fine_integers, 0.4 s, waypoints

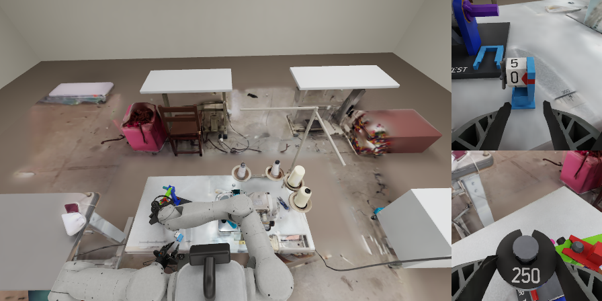R 393 330 218, 49 56 -67, 76 -65 1, 54. L 256 248 35, 79 -34 -51, -39 -92 0, 38. Camera -71 -56 1216, 66 -2 -75, -5 -100 -2
39327,33031,21802,-23673,-10913,-10517,5381,25619,24787,3539,25175,-5039,14369,3778

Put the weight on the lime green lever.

39214,33005,21585,-23700,-10897,-10517,4146,25579,24795,3596,25127,-5051,14427,3758
